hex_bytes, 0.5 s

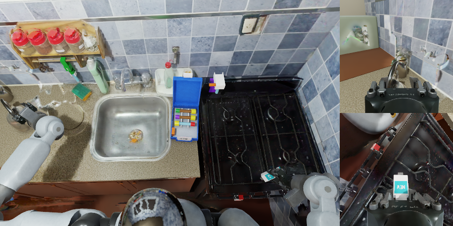R 436 1055 188, -15 93 35, -58 -36 73, 34. L -739 930 477, -81 34 48, 51 0 86, 52. Camera 1143, -2 90 43, 100 2 0

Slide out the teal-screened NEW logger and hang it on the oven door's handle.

89154E7777C072068EFFF7FC7FC8018008008007D3
